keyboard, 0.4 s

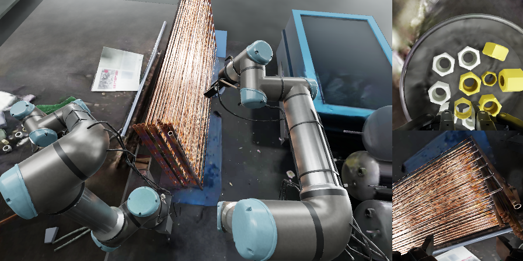R 82 677 615, -40 87 30, -60 1 -80, 87. L -605 950 495, 10 99 9, -67 0 75, 26. Camera 1037, 2 86 52, 100 -2 0

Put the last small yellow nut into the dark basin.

L> a1 f22 x26
